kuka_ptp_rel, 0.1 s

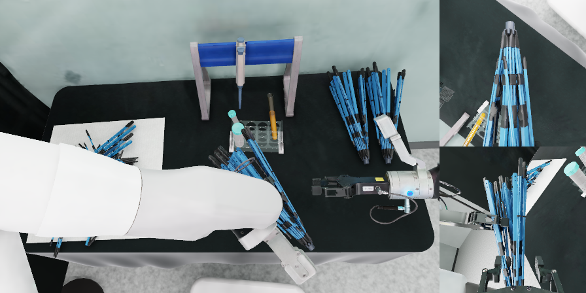R joints 32 70 -50 -93 83 38 59, 361 -168 215, 5 97 -25, 57 -24 -79, 49. L joints -133 7 127 -117 -46 39 -29, 349 -29 214, 41 -12 -91, -55 76 -35, 53. Camera 152 -11 876, 42 10 -90, 3 -100 -9

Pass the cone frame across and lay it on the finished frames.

R: PTP_REL {A1 -0.12, A2 -0.52, A3 -0.20, A4 0.47, A5 -0.12, A6 -0.35, A7 0.85}
R: GRIP(48.3)
L: PTP_REL {A1 -0.55, A2 -0.19, A3 -0.13, A4 0.02, A5 0.49, A6 -0.92, A7 -0.72}
L: GRIP(11.9)
